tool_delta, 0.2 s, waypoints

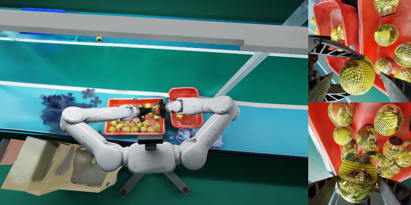R -11 1149 353, -71 70 10, 11 24 -96, 54. L -24 1139 352, 71 65 28, -68 73 4, 69. Camera 1310, -1 94 34, 100 1 0

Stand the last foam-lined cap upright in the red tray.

R500500500500500500470 L501501515499501500460
